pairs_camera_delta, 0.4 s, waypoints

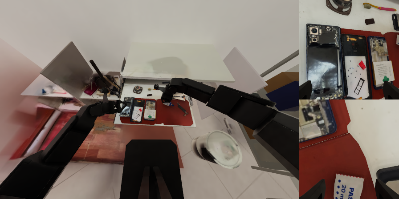R 110 -7 628, -19 45 87, 35 -80 49, 58. L -182 34 519, 48 -10 87, 87 -8 -49, 83. Base. Camera 593, 0 -50 -87

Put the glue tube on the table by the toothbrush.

R: position x=+21 y=+9 z=-3 rotation rx=-0.1 ry=+4.5 rz=+5.0 grip=+1 | L: position x=+0 y=+0 z=+0 rotation rx=+0.4 ry=+0.9 rz=-0.1 grip=+1 | base forward=+0 left=+0 turn_left=+0.0
